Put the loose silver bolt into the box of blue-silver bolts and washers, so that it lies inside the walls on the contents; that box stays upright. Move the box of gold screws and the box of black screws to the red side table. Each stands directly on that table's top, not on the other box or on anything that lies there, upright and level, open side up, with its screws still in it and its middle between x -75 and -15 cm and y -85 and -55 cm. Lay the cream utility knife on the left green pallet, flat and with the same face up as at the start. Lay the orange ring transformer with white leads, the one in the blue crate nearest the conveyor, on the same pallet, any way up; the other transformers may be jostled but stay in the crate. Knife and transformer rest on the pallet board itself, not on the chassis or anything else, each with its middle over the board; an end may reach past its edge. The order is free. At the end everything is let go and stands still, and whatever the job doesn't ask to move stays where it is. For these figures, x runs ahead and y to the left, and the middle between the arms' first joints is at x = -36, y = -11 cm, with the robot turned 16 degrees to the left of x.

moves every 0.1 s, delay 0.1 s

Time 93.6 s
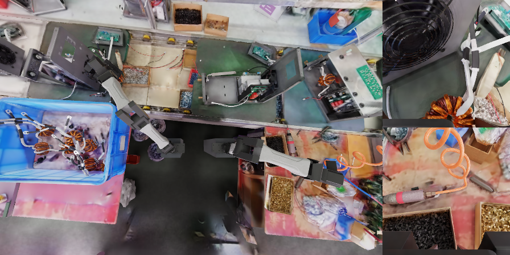C582 R653670213562578493494495400030 L386695360454569556564482575075

L494497505502500503500
L495498505502500503500
L497498505
L499498503
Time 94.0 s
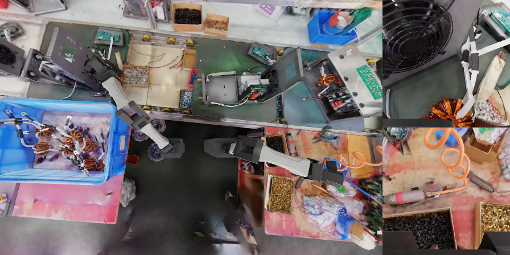C582 R653670213562578493494495400030 L385695360452568556564483575075

hold
hold
L502500501
L502501500
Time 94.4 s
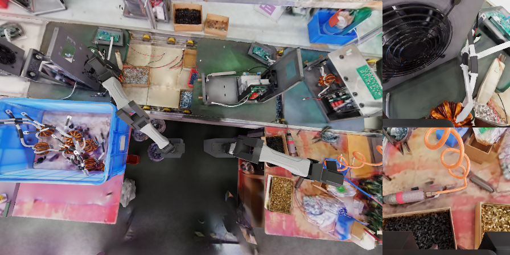C582 R653670213562578493494495400030 L384694361451566556564484575075

L502501500
L502501500
L503501500
L503501500
L502501499
L502501499
L501493500501500501500
L500484500502500503500
L500472500503500505500
L499459499505500507500
L501445498507500509500
L503431498509500511500
L520425489506502511500
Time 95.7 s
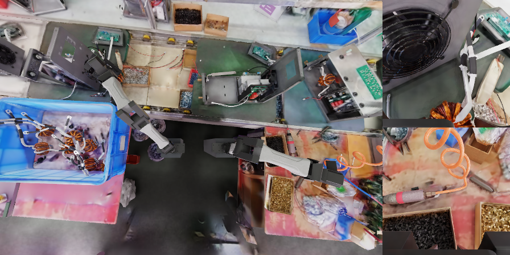C582 R653670213562578493494495400030 L384693361451566557565484575075

L538427482502505511500
L555439473497507509500
L565452468493509506500
L563466465490508505500
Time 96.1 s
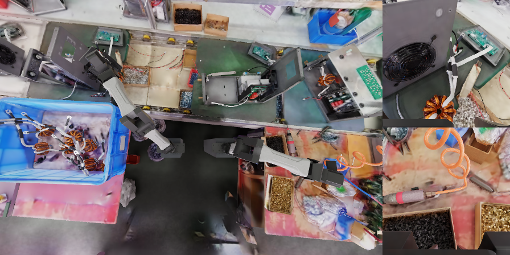C582 R653670213562578493494495400030 L395673357448559562571488570075

L558474463489507504500
L546481466490505503500
L537484469491503503500
L522488477494501502500
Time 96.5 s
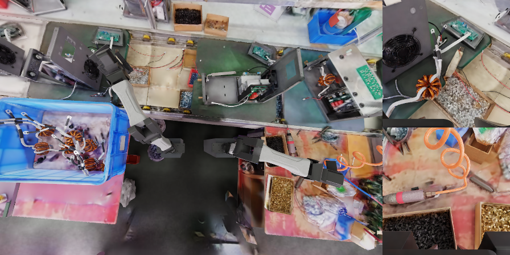C582 R653670213562578493494495400030 L413665350452562563578496563075

L511493482495499502500
L505495486497499501500
L503495487
L503493489
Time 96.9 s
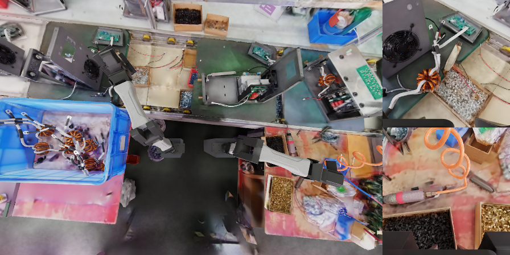C582 R653670213562578493494495400030 L416665347453564561578499562075

L503493490
L502491491
L501491494
L501494497
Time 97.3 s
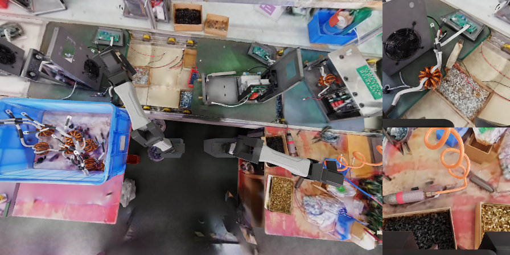C582 R653670213562578493494495400030 L417664345452564560578500563075

hold
L500503501
L500503501
L500503501
L500503501
L500503501
L500502501
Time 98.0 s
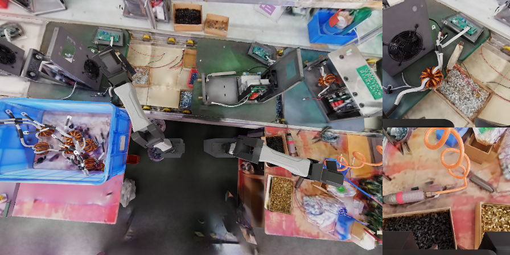C582 R653670213562578493494495400030 L417662344452564560578500563075

L500501502
hold
hold
hold
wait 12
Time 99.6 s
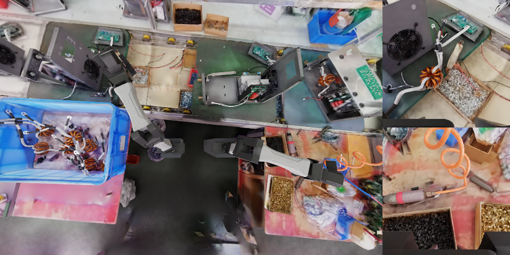C582 R653670213562578493494495400030 L417663344452564560578500563075

L500498500
L500498500
L499498500
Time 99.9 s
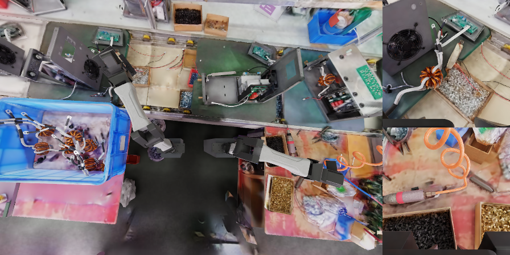C582 R653670213562578493494495400030 L417663344452564560578500563075

done
